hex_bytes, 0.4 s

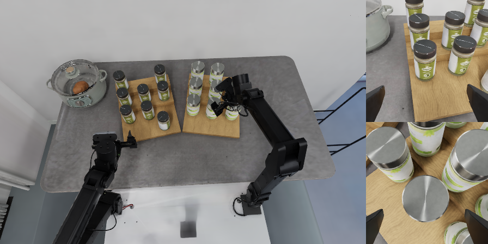R 170 808 524, -37 83 43, 75 0 66, 88. L -267 787 354, -4 45 89, 100 -1 5, 88. Camera 976, 0 89 46, 100 0 0

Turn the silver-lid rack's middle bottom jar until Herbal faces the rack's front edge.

80F8269EE801802800000800800800800800800000
